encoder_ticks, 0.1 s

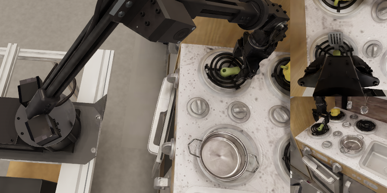R joints 26 39 -11 0 60 22, 373 179 63, 0 1 -100, 6 -100 -1, 51. Camera 177 -125 567, -2 39 -92, 100 6 0
2347,2491,1928,2049,2729,2297,51

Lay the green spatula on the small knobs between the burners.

2349,2503,1932,2049,2712,2299,51
